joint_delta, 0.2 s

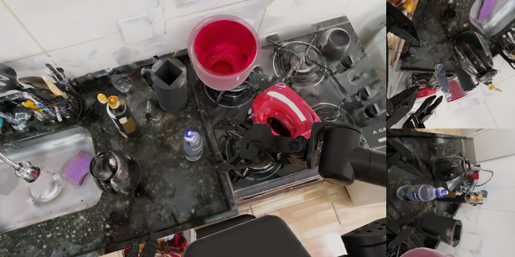R joints -11 -70 37 -138 -54 22 1, 369 -55 296, 46 75 -46, 85 -52 0, 82. L joints -84 127 -168 -150 80 -16 -4, 184 159 262, 73 -52 -45, 10 -56 82, 95. Camera 156 45 1170, 28 -8 -95, -28 -96 0

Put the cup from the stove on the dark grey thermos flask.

R500500500500500500500499 L479503474504493498504500
